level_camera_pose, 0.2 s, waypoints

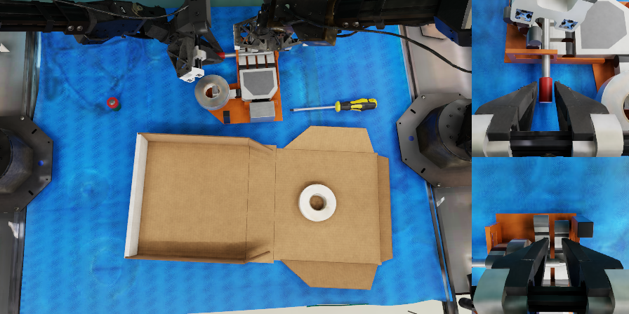R 69 739 411, -2 95 31, 100 0 6, 13. L -41 741 385, 71 71 4, 7 -2 -100, 13. Camera 771, 0 98 21, 100 0 0
R517685353498595531600500506013 L490685346571571504507498400013

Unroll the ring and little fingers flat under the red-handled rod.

R517684354498595531600500506014 L493685346571570504507499400000
